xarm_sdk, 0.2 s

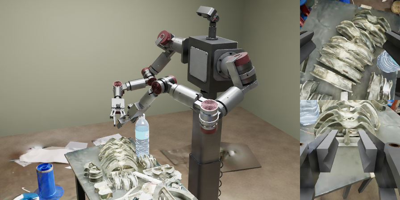R 478 -161 121, 24 86 -44, 97 -22 10, 25. L 518 146 253, 28 -62 -73, -91 -42 0, 81. Camera 938 1679 966, -32 -88 -34, -94 34 0
right.set_servo_cartesian([478.0, -161.0, 120.9, 167.6, -63.0, 88.3])
right.set_gripper_position(258)
left.set_servo_cartesian([518.3, 145.9, 253.4, 179.7, -42.7, -65.1])
left.set_gripper_position(831)

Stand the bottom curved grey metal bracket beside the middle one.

finish()
